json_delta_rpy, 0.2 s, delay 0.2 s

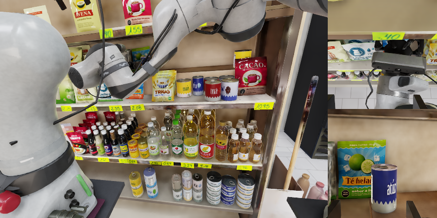R 554 295 175, 99 -16 0, -16 -99 0, 77. L 325 361 388, 46 -1 -89, 0 -100 1, 88. Camera -195 -13 242, 90 21 -38, 18 -98 -10

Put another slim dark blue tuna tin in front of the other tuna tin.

{"right": {"position": {"x": 27.5, "y": -7.4, "z": 1.6}, "rotation": {"roll": 0.1, "pitch": 0.3, "yaw": -1.9}}}
